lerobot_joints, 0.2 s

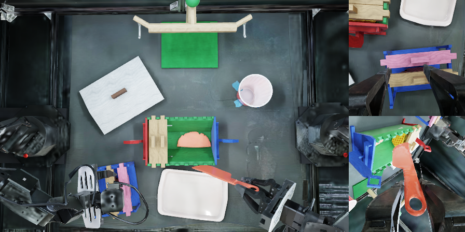R joints 53 -17 40 -64 67 -21, -122 -151 220, 33 78 -53, -37 62 69, 21. L joints -38 -18 36 23 54 -56, -136 185 149, 6 -43 -90, -99 -11 -2, 49. Camera 5 0 900, 7 2 -100, -1 -100 -2
{"right_j1.pos": 53.2, "right_j2.pos": -17.3, "right_j3.pos": 39.9, "right_j4.pos": -64.0, "right_j5.pos": 66.9, "right_j6.pos": -21.2, "right_grip.pos": 33, "left_j1.pos": -37.8, "left_j2.pos": -18.1, "left_j3.pos": 36.2, "left_j4.pos": 23.2, "left_j5.pos": 53.8, "left_j6.pos": -55.7, "left_grip.pos": 77}

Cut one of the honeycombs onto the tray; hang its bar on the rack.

{"right_j1.pos": 53.2, "right_j2.pos": -17.3, "right_j3.pos": 39.9, "right_j4.pos": -64.0, "right_j5.pos": 66.9, "right_j6.pos": -21.2, "right_grip.pos": 0, "left_j1.pos": -28.0, "left_j2.pos": -17.3, "left_j3.pos": 32.5, "left_j4.pos": 17.4, "left_j5.pos": 52.0, "left_j6.pos": -42.2, "left_grip.pos": 78}
